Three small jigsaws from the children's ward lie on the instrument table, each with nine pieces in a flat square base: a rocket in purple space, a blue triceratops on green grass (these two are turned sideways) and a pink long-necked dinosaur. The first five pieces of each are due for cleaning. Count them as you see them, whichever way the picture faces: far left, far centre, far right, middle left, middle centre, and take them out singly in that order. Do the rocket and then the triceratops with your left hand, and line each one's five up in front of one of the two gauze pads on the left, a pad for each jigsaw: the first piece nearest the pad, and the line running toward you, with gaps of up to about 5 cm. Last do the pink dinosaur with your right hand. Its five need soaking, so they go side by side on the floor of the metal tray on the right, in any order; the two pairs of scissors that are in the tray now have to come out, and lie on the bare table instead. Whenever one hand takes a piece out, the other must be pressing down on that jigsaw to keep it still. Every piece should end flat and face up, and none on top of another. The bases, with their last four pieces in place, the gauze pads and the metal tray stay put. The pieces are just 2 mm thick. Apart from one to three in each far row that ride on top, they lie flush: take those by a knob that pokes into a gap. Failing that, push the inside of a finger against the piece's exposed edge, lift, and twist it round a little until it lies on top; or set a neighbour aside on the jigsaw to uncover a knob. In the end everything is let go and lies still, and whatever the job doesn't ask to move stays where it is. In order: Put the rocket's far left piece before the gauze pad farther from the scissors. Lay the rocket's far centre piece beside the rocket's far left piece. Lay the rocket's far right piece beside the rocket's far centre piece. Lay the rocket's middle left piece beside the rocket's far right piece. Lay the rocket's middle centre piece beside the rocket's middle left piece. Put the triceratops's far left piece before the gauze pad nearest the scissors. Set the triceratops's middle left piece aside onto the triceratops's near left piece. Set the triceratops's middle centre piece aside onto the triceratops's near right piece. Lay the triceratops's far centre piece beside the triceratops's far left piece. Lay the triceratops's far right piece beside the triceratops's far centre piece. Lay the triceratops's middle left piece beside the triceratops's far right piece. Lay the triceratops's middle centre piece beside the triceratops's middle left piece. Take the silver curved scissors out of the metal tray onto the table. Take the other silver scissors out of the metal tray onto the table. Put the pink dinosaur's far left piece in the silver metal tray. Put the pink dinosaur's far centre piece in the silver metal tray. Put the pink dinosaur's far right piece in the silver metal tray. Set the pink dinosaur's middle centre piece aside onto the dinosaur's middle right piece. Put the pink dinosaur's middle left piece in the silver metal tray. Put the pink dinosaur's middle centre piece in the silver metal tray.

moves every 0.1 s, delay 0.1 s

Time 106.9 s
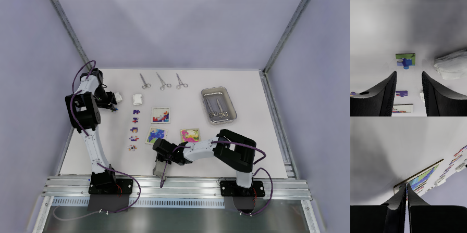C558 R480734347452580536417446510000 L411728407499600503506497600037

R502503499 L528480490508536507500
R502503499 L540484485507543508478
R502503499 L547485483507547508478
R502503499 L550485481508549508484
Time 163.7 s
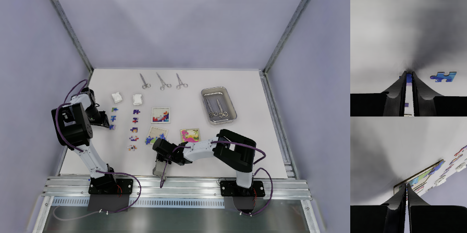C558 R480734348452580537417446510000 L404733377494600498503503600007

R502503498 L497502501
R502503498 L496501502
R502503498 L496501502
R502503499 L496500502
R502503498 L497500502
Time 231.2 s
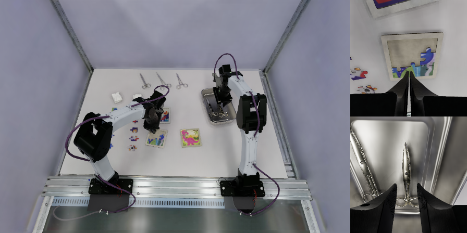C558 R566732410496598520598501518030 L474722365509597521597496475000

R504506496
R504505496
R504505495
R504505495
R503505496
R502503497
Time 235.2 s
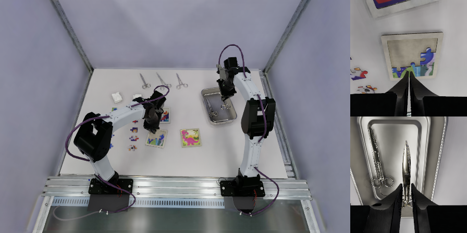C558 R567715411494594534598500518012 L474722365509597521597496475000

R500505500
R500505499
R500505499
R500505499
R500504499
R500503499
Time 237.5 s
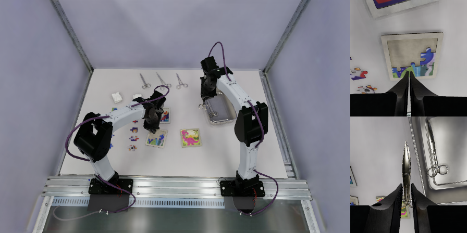C558 R536706405492592540599511493012 L474722365509597521597496475000

R485558495486498493490
R497545495489497493490
R499531497493497495490
R499517498496498496490
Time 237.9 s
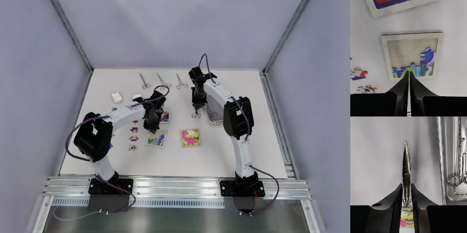C558 R530726403497597524600505492012 L474722365509597521597496475000

R499511499497498497490
R499509499498498497490
R499508499498498497490
R499503500499498498490
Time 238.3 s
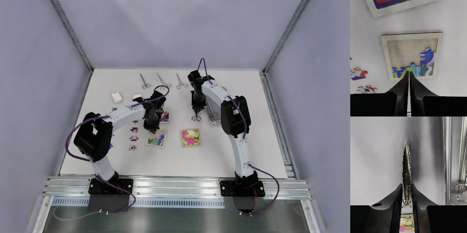C558 R531733401499598519600503491012 L474722365509597521597496475000

R499501500499498498490
R499499501
R497497501500498498490
R497496501501498498490
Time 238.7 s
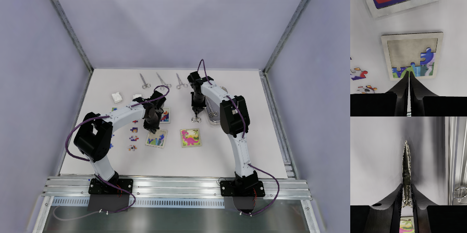C558 R531734401500598518600502491012 L474722365509597521597496475000

R498496500
R499496500
R499496500
R500496501
R500496500
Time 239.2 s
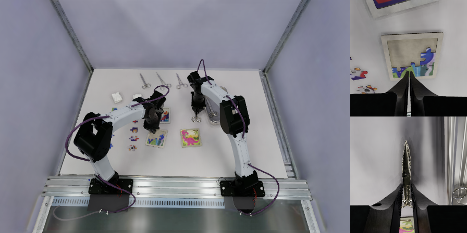C558 R531734402500598518600502491012 L474722365509597521597496475000

R499497499
R499498498
R499499497
R498499498
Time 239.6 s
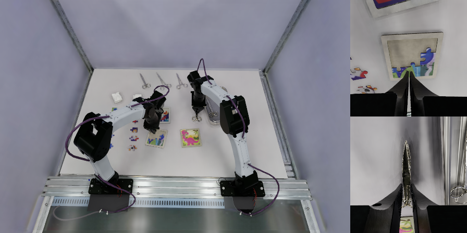C558 R531733402501598519600500492012 L474722365509597521597496475000

R498500499
hold
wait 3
R500499501500500501514
R500498501500501500513
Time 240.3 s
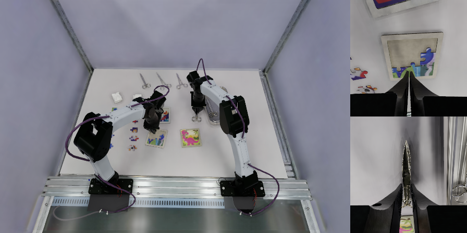C558 R531733402501598518600500493012 L474722365509597521597496475000

R500491502502500501512
R499486502503500502500
R499482502504500502500
R499476503505500503500
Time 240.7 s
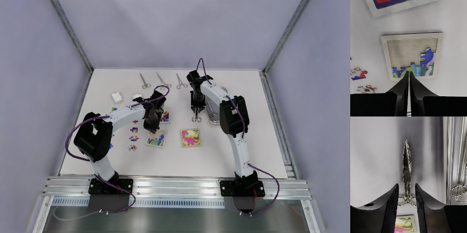C558 R531732402501598519600500493024 L474722365509597521597496475000

R499470504507500503500
R498464505508500504500
R498455506510500505500
R498450506511500505500
R498441505513500506500
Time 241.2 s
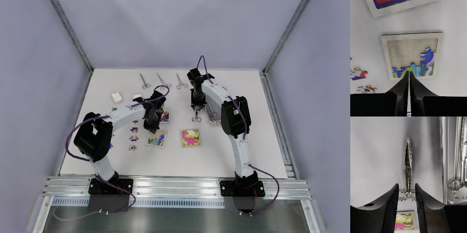C558 R530726403499597524600503493024 L474722365509597521597496475000

R499432505515500507500
R511429508518483506500
R524429511519467504500
R543448516515462501500
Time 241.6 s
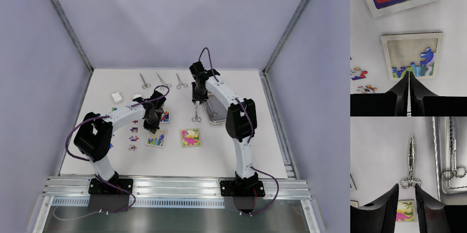C558 R530712404493594534600507500024 L474722365509597521597496475000

R559470521511463500500
R559502522502476500500
R549520519496486501500
R525534512493495501500
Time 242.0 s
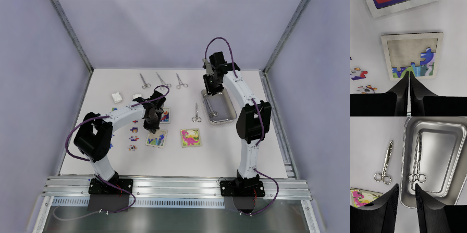C558 R550703410484591539596505527024 L474722365509597521597496475000

R509544507490501501500
R499540500491502501500
R498532499493502502500
R498518500496501502500
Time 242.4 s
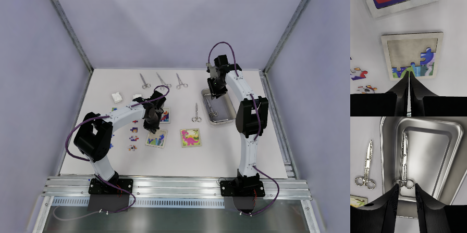C558 R553714412486594530596506527024 L474722365509597521597496475000

R497509500498501502500
R497505501499501503500
R497503501500501503500
R497502501500501503500
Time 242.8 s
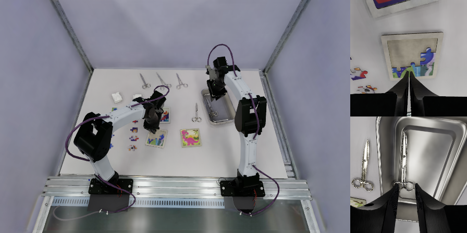C558 R553717411486595528596506527024 L474722365509597521597496475000

R497503501500501503500
R498502501500501503500
R498502501
R499503501
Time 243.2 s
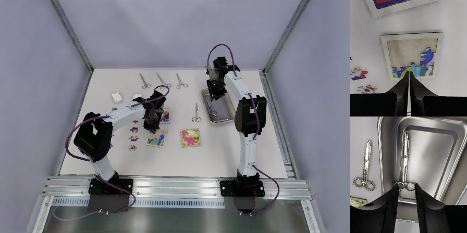C558 R553717411485595528596507527024 L474722365509597521597496475000

R499503501
R500503500
R501502499
hold
